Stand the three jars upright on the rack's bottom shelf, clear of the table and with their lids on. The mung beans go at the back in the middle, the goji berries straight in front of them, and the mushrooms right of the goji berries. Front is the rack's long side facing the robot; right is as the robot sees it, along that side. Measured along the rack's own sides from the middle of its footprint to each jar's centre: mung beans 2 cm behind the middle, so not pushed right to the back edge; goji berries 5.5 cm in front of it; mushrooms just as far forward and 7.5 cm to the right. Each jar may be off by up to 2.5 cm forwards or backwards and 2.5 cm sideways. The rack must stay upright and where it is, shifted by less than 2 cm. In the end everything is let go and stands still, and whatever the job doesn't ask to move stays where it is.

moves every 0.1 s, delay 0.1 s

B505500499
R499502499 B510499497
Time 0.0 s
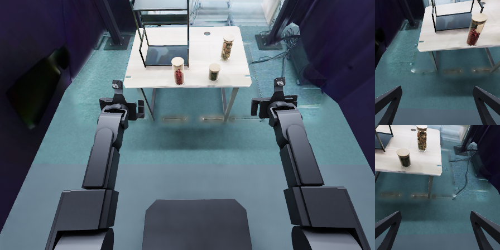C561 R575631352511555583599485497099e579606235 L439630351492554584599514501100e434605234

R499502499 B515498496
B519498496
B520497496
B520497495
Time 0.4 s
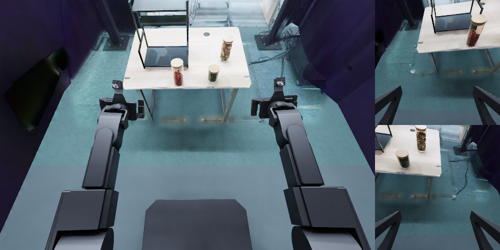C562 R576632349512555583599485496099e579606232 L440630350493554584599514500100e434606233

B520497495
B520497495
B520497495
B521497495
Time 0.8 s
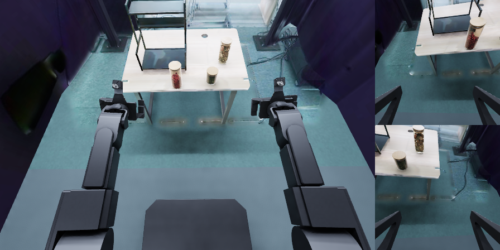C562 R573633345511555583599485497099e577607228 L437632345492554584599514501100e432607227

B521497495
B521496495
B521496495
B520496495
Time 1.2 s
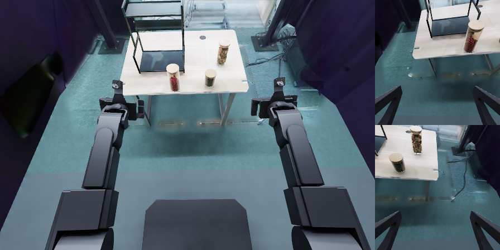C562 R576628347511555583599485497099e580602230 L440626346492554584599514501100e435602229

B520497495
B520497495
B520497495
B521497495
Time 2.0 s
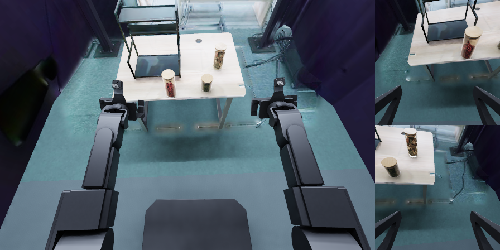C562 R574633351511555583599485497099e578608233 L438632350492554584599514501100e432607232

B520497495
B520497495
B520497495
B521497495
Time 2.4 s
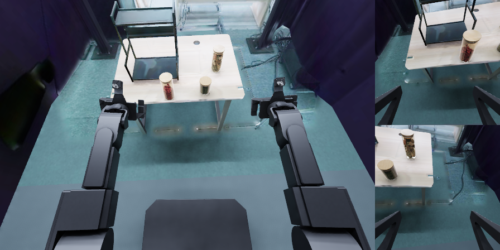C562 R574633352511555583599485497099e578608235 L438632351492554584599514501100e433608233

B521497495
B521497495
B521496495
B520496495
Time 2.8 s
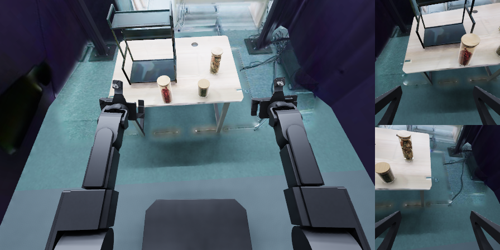C562 R576631344511555583599485497099e579605227 L440629344492554584599514501100e434605226

B520496495
B520497495
B520497495
B521497495
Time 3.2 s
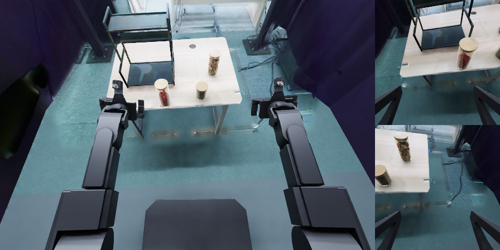C562 R575633348511555583599485497099e579608231 L439632348492554584599514501100e434608230

B521497495
B521497495
B521497495
B520496495
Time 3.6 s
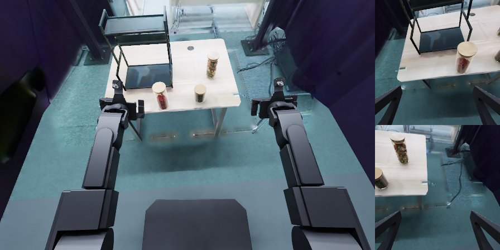C562 R576631348511555583599485497099e581606230 L440630346492554584599514501100e435606229

B520496495
B520496495
B521497495
B521497495
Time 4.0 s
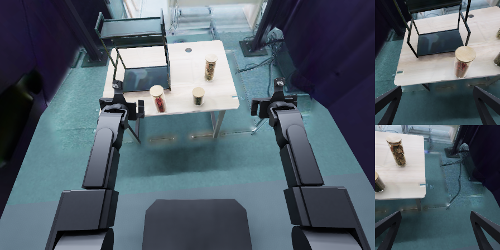C561 R576632349511555583599485497099e580607232 L440631348492554584599514501100e435607230

B521497495
B521497495
B520497495
B520497495
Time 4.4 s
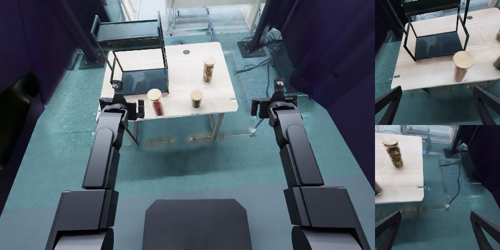C562 R576632350511555583599485497099e579607232 L439631349492554584599514501100e434606232

B520497495
B520497495
B521497495
B521496495
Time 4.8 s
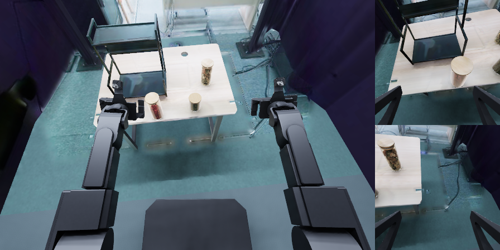C562 R577633352511555583599485497099e580608234 L441632351492554584599514500100e435608234

B521496495
B521496495
B521497495
B521497495
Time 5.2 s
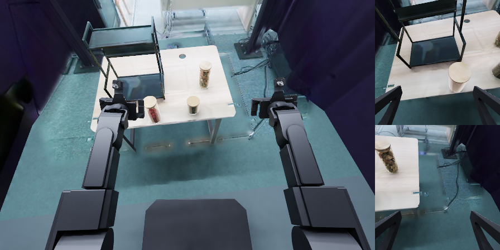C561 R578627352509555583599485499099e584602235 L442626349490554584599514503100e439602231

B520497495
B520497495
B520497495
B520497495
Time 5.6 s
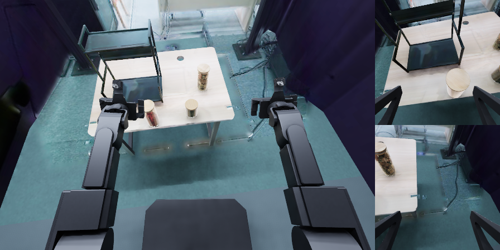C562 R576631351511555583599485497099e580605234 L440629350492554584599514501100e435605232

B521497495
B521497495
B521497495
B521497495
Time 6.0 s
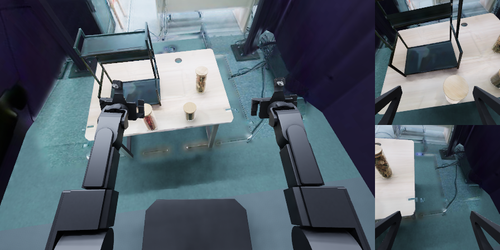C562 R577634350511555583599485497099e581608232 L441632348492554584599514501100e436608231

B521497495
B520496495
B520496495
B520496495
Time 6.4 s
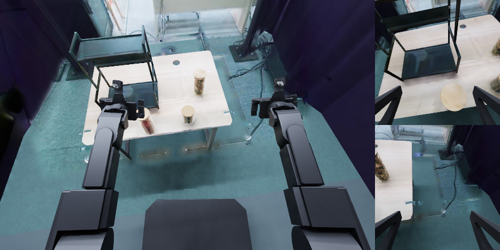C561 R573628348512555583599485496099e576602231 L437627348493554584599514500100e430602231

B521497495
B521497495
B521497495
B521497495
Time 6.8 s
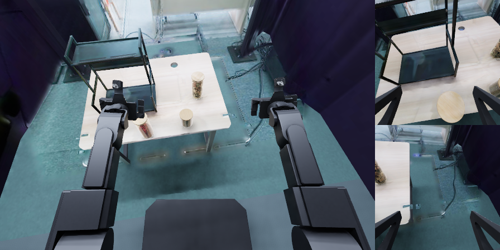C561 R575632352511555583599485497099e579606235 L439630351492554584599514501100e434606233

B521497495
B520497495
B520497495
B520497495
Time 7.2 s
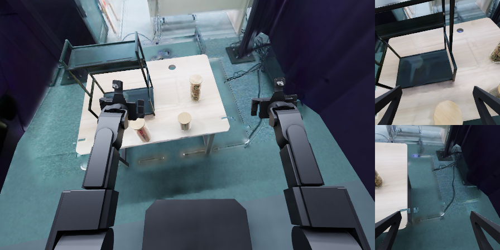C562 R576629350510555583599485498099e581603233 L440627348491554584599514502100e436603231

B520497495
B521497495
B521497495
B521497495
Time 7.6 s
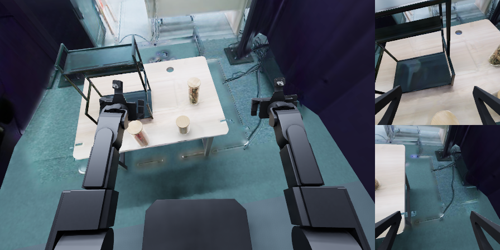C562 R578634348512555583599485496099e581608231 L442632349493554584599514500100e435608231

B521497495
B521497495
B521497495
B521497495
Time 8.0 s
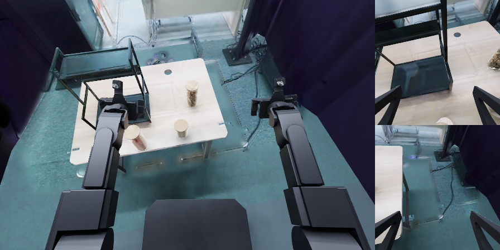C561 R577631351512555583599485496099e579605233 L440629351493554584599514500100e434605234

B520497495
B520497495
B520497495
B520497495
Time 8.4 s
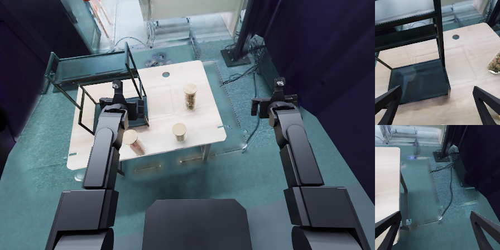C562 R576634348512555583599485496099e579609231 L440633349493554584599514500100e433609231

B521497495
B521497495
B521497495
B521497495
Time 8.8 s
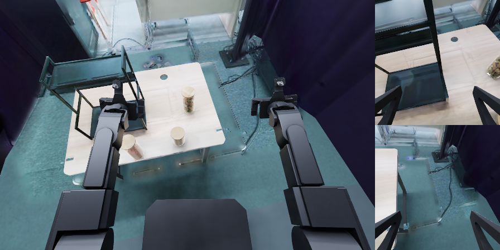C561 R573632351511555583599485497099e577606234 L436631350492554584599514501100e432606232

B516497497
B511498498
B506498499
hold
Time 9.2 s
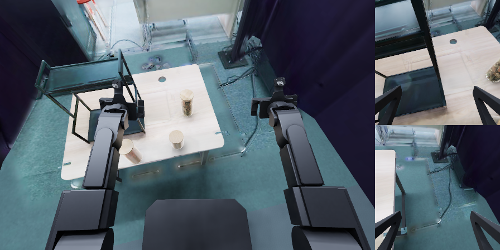C561 R577633350512555583599485496099e580607232 L441631350493554584599514500100e434607232

hold
hold
L506505496
L511511491499501499500
L520521484498502498500
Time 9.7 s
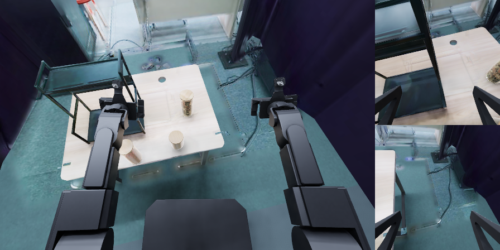C561 R577633349512555583599485496099e580607232 L441631350492553585599514500100e435607232

L527529477496503497500
L527532476495503497500
L525530478496502498500
L524530478496502499500
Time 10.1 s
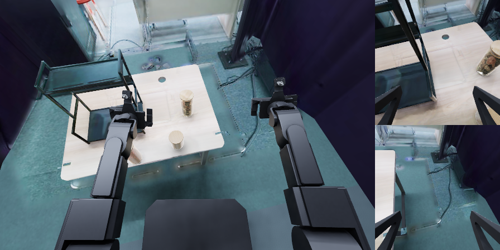C561 R577633349512555583599485496099e580607232 L449638344497555584599510497100e439608227

L528532476496502498500
L519525481496501498500
L519524481496502498500
L521524481497502498500
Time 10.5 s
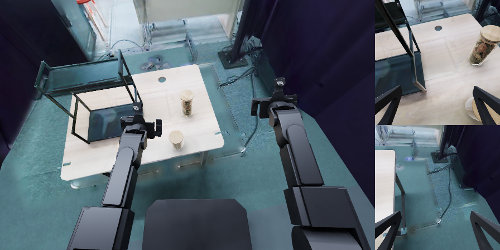C561 R577633349512555583599485496099e580607232 L456647338499557582600508495100e443609222

L528532475496503498500
L522527479496502499500
L519526479495501499500
L521524481497502498500
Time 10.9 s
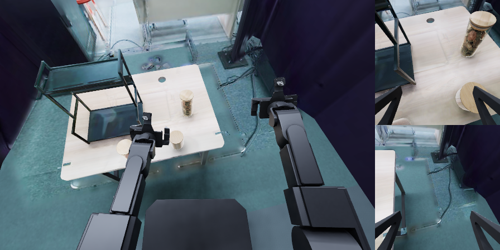C561 R577633349512555583599485496099e580607232 L464654332502558581600506493100e446609219

L529530475496503498500e506500492
L521526478495502499500e501500493
L520525479495502498500
L518522482497501498500
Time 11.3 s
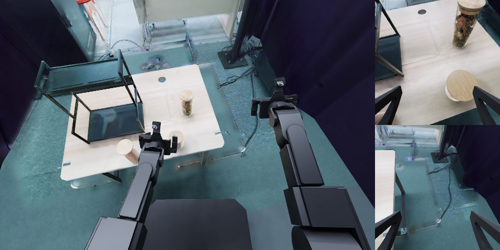C561 R577633349512555583599485496099e580607232 L471661327505560580599504491100e448609217

L522525478496502497500
L521524478495502498500
L513518483496501499500
L512513488e497500500
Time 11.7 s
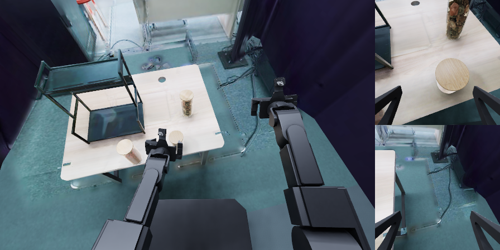C561 R577633349512555583599485496099e580607232 L476668322507562578599502489100e450609216

L512512488e496500500
L512513488498503499500
L503511490
L502511490
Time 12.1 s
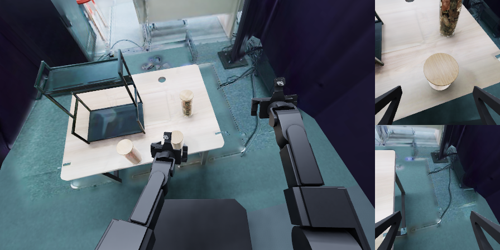C561 R577633349512555583599485496099e580607232 L481670320509562578599500489100e450610217

L504511490497501500500
L506511489497501500500
L506510490
L504508491e495499500
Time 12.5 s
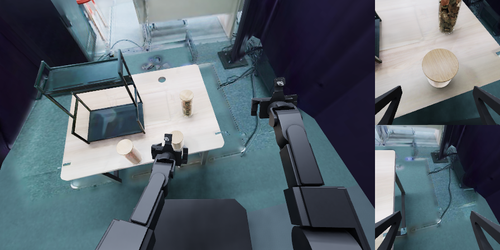C561 R577633349512555583599485496099e580607232 L482672319509563578599500488100e450610217

L503507492e494499500
L504504494
L497504496
L497504496
